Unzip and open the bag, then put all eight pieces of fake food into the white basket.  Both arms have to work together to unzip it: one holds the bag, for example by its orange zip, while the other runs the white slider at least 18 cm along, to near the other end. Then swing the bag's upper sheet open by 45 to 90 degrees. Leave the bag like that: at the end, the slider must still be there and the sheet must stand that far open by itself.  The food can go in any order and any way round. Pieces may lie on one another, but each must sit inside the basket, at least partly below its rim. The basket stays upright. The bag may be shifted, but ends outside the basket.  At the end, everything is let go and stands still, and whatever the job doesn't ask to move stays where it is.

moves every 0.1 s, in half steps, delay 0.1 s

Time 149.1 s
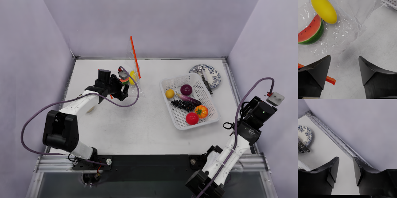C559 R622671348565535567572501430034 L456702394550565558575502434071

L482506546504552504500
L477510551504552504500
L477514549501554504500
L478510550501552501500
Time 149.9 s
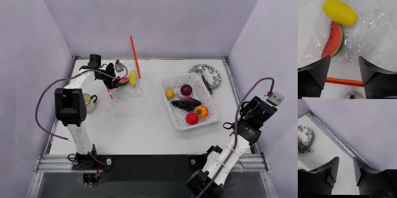C559 R622671348565535567572501430034 L443706417558571540544514411071

L501522510493534493500
L510522505493528490500
L514520512495526488500
L512522510493520487500
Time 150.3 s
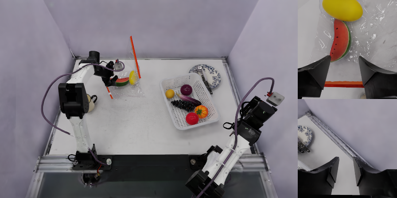C559 R622671348565535567572501430034 L440710423559574532530516406071

L511518506493518487500
L511512503494514484500
L513508502494514484500
L513508502494512484500
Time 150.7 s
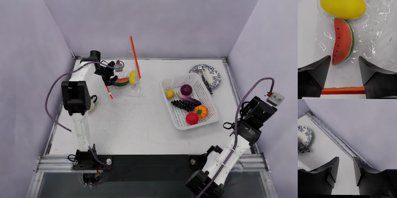C559 R622671348565535567572501430034 L439713425560575528524516404071

L513510502494512484500
L514510501494510484500
L513508496494508484500
L514502495492506483500
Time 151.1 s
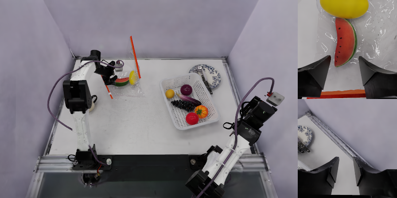C559 R622671348565535567572501430034 L439715427560576526521517404071

L515498492494506481500
L515496492494504481500
L515500489494504481500
L516500488492504483500
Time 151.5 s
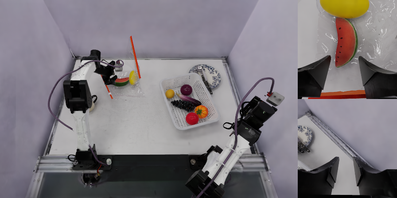C559 R622671348565535567572501430034 L439715427561575525520517403071

L516500491494504484500
L515500492495504486500
L513496496499502490500
L509494498500502494500
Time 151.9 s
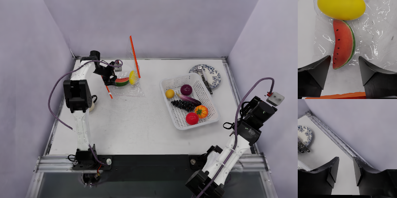C559 R622671348565535567572501430034 L440715426565572522520512403071

L506494500
L503496500
hold
hold
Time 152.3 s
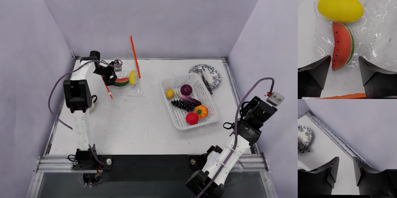C559 R622671348565535567572501430034 L441715426566571522520512403071

hold
L511508509501502501500
L523518517501504501500
L527540521
L526560522
L525566515
L521560514
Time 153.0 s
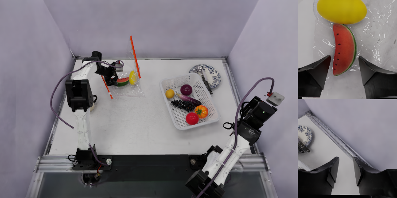C559 R622671348565535567572501430034 L443720428567571522518513402071

L514544509
L511534509
L508526506
L508524503
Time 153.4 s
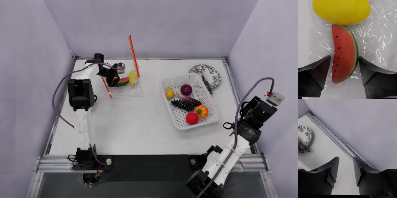C559 R622671348565535567572501430034 L443723430567571522518514403071

L508524500
L507524499
L509522498
L509522498496500501460
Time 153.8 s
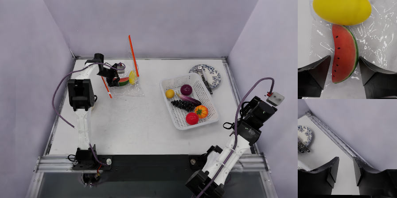C559 R622671348565535567572501430034 L444723430567571523518514403071

L507520499496500501460
L504516499496500501460
L504514499496500501460
L504514499497500503460
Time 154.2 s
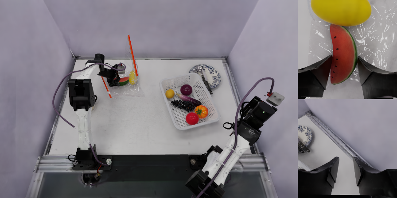C559 R622671348565535567572501430034 L444724430567571522518514403063

L505478493
L506442486
L508408482
L507376480
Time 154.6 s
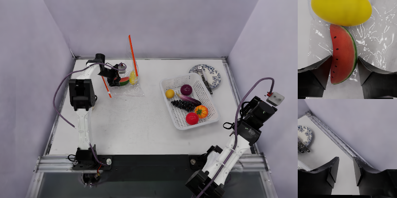C559 R622671348565535567572501430034 L445723429567571521518512402063

L502350482
L497336479
L493364477
L493396477
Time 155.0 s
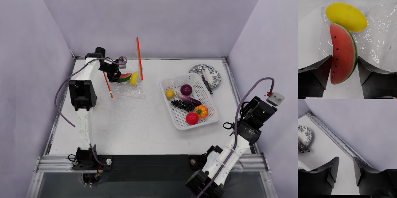C559 R622671348565535567572501430034 L447711429567572520517511402063

L493426477
L492436480
L492434488508498500490
L492434491508498500490
